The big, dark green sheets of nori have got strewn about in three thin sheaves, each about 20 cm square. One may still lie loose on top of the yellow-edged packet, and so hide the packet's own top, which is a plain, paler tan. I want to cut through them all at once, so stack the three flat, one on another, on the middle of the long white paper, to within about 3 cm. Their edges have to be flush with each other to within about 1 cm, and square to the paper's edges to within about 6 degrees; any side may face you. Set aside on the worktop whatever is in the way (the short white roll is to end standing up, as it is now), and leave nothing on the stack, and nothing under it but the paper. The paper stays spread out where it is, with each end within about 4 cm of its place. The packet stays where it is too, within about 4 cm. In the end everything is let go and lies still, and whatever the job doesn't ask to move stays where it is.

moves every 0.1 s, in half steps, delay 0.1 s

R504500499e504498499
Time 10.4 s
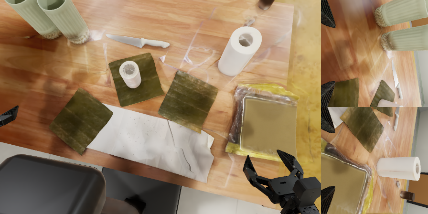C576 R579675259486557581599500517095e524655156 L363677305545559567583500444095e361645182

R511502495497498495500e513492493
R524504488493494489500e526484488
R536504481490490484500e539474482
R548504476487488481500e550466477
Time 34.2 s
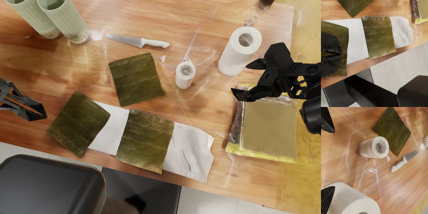C576 R561669318448577537558500581095e586594212 L407656281556576467450499413000e327613228

hold
L493512498500500498530
L490526492500502498530
L478558479497502495524
L472582468494502493509
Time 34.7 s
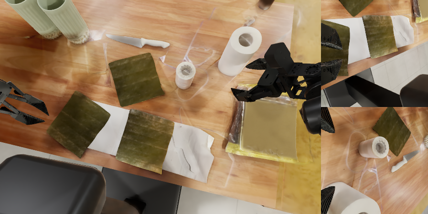C576 R561669318448577537558500581095e586594212 L406660280557576467449501414024e327614226

L463604458492500492500e503500460
L458614453492502492500e501494471
L452620446488502493500
L457620449490502492500
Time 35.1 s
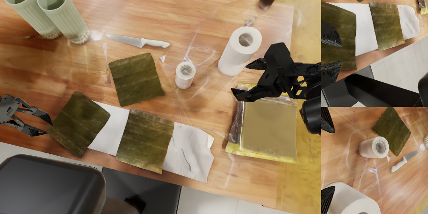C576 R561669318448577537558500581095e586594212 L398681273560571464447502415029e328615220

L463612460492502494500
L472600468495502495500
L484570483
L494546491
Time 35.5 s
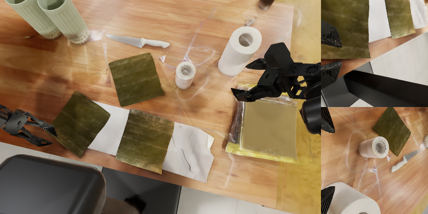C576 R561669318448577537558500581095e586594212 L392702265563567461446501416029e328617223

L498520499
L498506499
hold
hold
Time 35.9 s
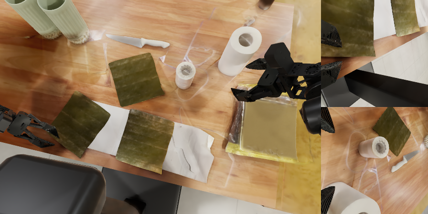C576 R561669318448577537558500581095e586594212 L391706265563567460446501416029e328618226

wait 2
L501512498
L501522498498500500500
L499524496
L498520500
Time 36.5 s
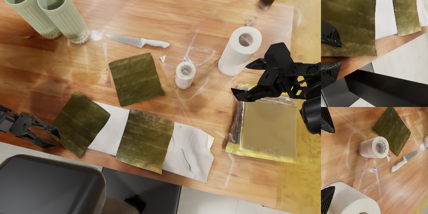C576 R561669318448577537558500581095e586594212 L391709264563567460446500416029e329618228

L500512500500500502471
L500504500500500502471
L500500500500500500480
L500502498498500500492
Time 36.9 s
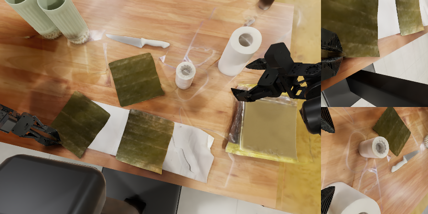C576 R561669318448577537558500581095e586594212 L391711265562567460446500416009e329619229

L500502498500500500492
L500502498500500500492
hold
hold
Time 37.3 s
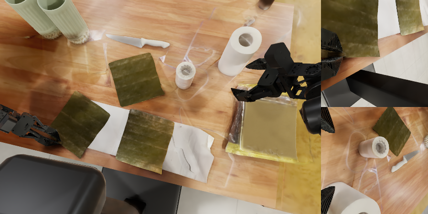C576 R561669318448577537558500581095e586594212 L391711265562567460446500416009e329619229

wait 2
L500486500
L502470501
L506432507
L508404508
L513382518
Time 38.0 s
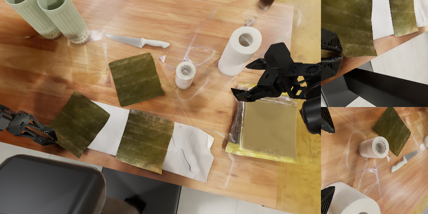C576 R561669318448577537558500581095e586594212 L392701265562567459446499416009e328617225

L514372523502498500492
L518370533
L521370534502496501492
L538378538504496501492
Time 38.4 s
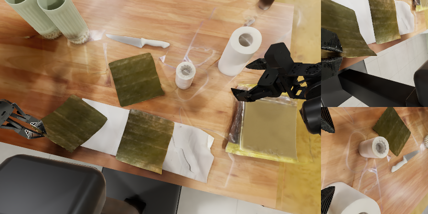C576 R561669318448577537558500581095e586594212 L395675270563566460448498415009e328613218

L555384540504496501492e493472529
L582408540504494501492e491468556
L602434539504494501492
L619462531500494500492
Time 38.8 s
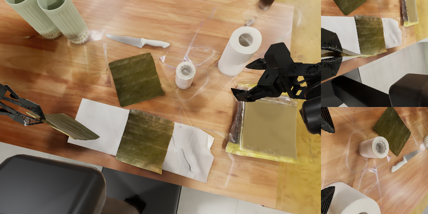C576 R561669318448577537558500581095e586594212 L409655278566566465454499411009e327609226

L625480531502494501492
L626492525502494501492
L627494524500494502492
L627496524500496502492
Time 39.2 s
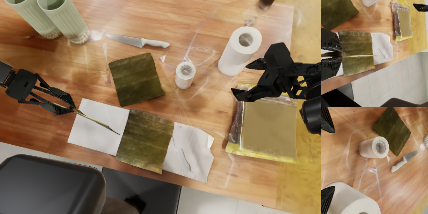C576 R561669318448577537558500581095e586594212 L436651286569566470461499408009e329601247

L628496526500496502492
L626496527500494502492
L626496529500492502492
L617502515500494502492
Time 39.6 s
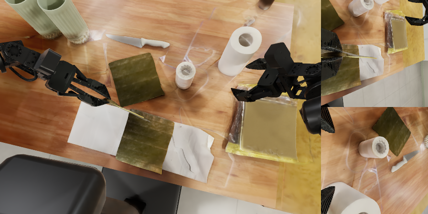C576 R561669318448577537558500581095e586594212 L463649292570567475467499406009e342590272

L608508502502494501492
L571518472500496500492
L538528445500498500492
L503544413
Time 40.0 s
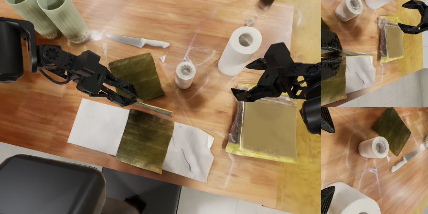C576 R561669318448577537558500581095e586594212 L481652291571567479472500404009e355586285

L479556388498500500492
L468574384
L469584388
L471592392
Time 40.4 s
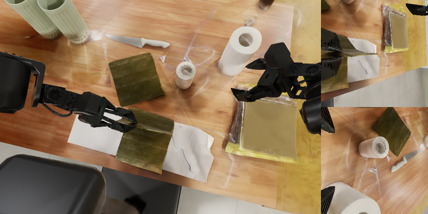C576 R561669318448577537558500581095e586594212 L478665272572567481473502404009e352592283

L473596398
L474606403494500501492
L476610409492500502492
L479610423492502502492
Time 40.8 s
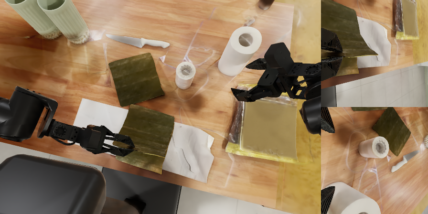C576 R561669318448577537558500581095e586594212 L473685255572567482473502404009e351604282

L484606442
L488582460
L492558469
L498538482
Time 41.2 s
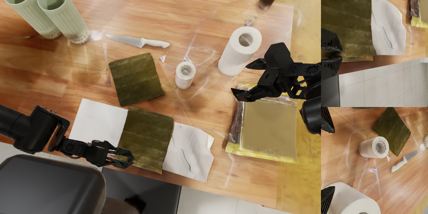C576 R561669318448577537558500581095e586594212 L471704245571567480473500404009e354615283

L497530486
L501516494
L501504496
L502498500
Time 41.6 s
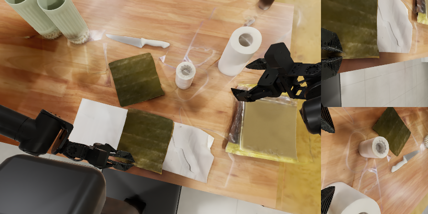C576 R561669318448577537558500581095e586594212 L470709243571567479473499404009e356618283

L502498500
hold
hold
hold
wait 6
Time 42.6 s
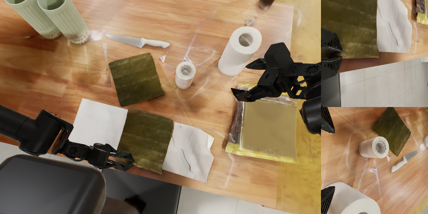C576 R561669318448577537558500581095e586594212 L470709243571567479473499404009e356618283

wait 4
L500498498
L500498498500504500492
L500500498
L500502500502504500492
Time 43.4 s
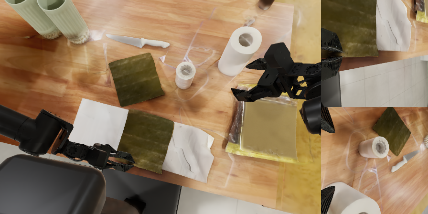C576 R561669318448577537558500581095e586594212 L470709243571567478471499404009e356618283

hold
hold
hold
hold
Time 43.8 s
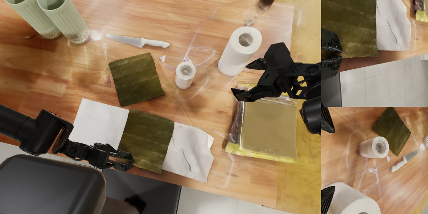C576 R561669318448577537558500581095e586594212 L470709243571567478470500404009e356618283

hold
hold
hold
hold
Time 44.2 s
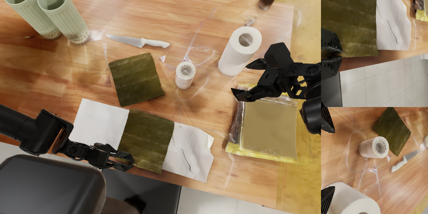C576 R561669318448577537558500581095e586594212 L470709243571567477470500405009e356618283

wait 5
L500500500500500500518
L500500500500500500518
L500500500500498500515
L500500500500498500506
hold
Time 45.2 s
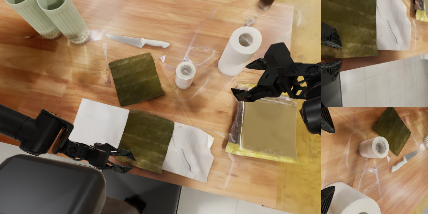C576 R561669318448577537558500581095e586594212 L470709243571567478470500405025e356618283

hold
hold
hold
L500488502
L500474502
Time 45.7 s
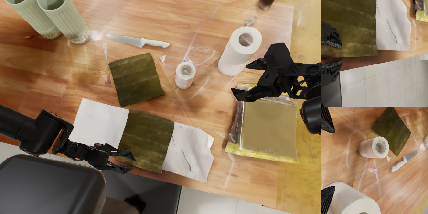C576 R561669318448577537558500581095e586594212 L470709242571567478471499404025e356618283

L503446512
L502430518500498500500
L510442549502490500505
L512462573503482497505
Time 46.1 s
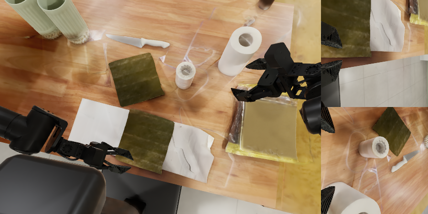C576 R561669318448577537558500581095e586594212 L470699245571567478473498404026e353613282

L511484604504474499500
L512496625502470500500
L515498636504468499500
L512500635504468499500
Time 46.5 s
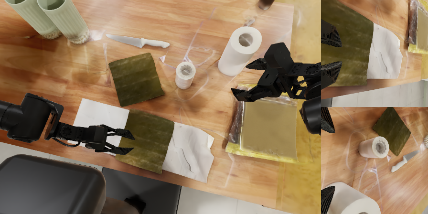C576 R561669318448577537558500581095e586594212 L472696265574567492491498400030e350610280

L514500632502468500500
L514500632502468500500
L515502628504470499500
L513508622502470500500
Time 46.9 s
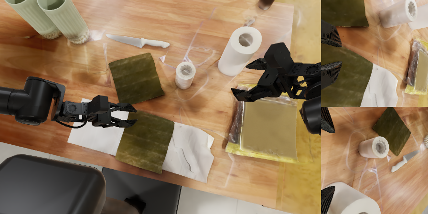C576 R561669318448577537558500581095e586594212 L474696292573567511515499401030e352610282

L512530592500478500500
L509548564502484500500
L503548528500492500500
L501538506
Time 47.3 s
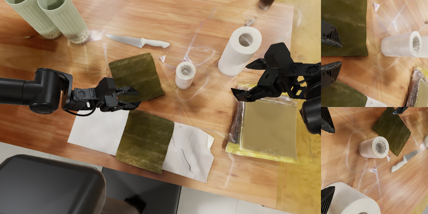C576 R561669318448577537558500581095e586594212 L476703310571567522530500405030e357613286

L502520500
L501508498
hold
hold
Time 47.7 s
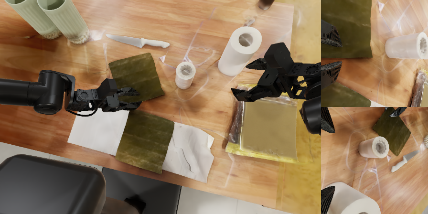C576 R561669318448577537558500581095e586594212 L476706310571567522530499405030e359615286

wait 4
L501510498
L501520496
L499526496
L498524499
L498512499500500500470
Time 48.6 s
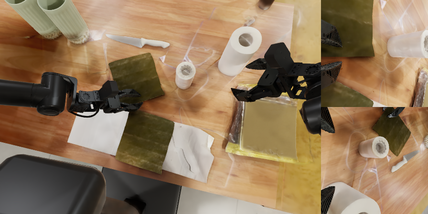C576 R561669318448577537558500581095e586594212 L476710310571567522530500405030e360617286

L500504498500500500470
L500500500502500500480
L500500500500500500492
L500500500500498500492
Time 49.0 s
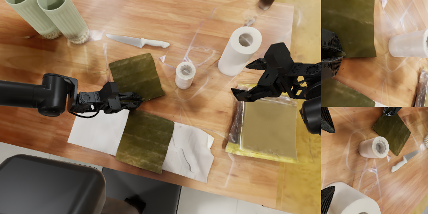C576 R561669318448577537558500581095e586594212 L476711309571567522530500405009e360617286

L500500500500500500492
hold
hold
hold
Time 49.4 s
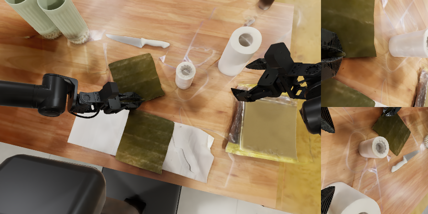C576 R561669318448577537558500581095e586594212 L476711309571567522530500405009e360617286

hold
L499486502
L499472502
L501434504
L501406506
L503378512
